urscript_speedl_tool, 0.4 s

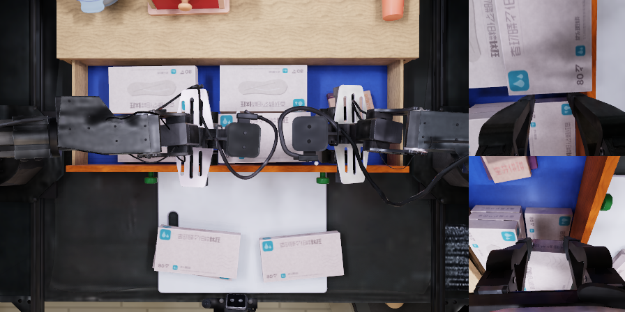R 142 632 33, -34 94 0, 2 1 -100, 34. L -46 636 27, 33 95 0, -2 1 -100, 34. Camera 755, -1 100 -1, 100 1 0

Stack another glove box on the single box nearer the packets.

speedl(in_tool([0.023, 0.006, 0.046, 0.01, 0.00, 0.00]), a=5) # right
rq_move(109) # right
speedl(in_tool([-0.016, 0.000, 0.041, 0.00, 0.00, 0.01]), a=5) # left
rq_move(109) # left
